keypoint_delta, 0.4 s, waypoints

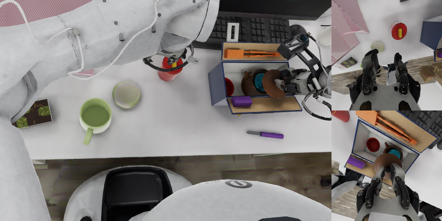R 488 682 254, -20 93 31, 85 0 53, 15. L 148 667 286, 6 99 10, 98 -4 -19, 40. Camera 851, 23 95 22, 97 -24 0

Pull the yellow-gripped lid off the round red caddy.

R522516504513499510488499494 L531515521488503494495500483
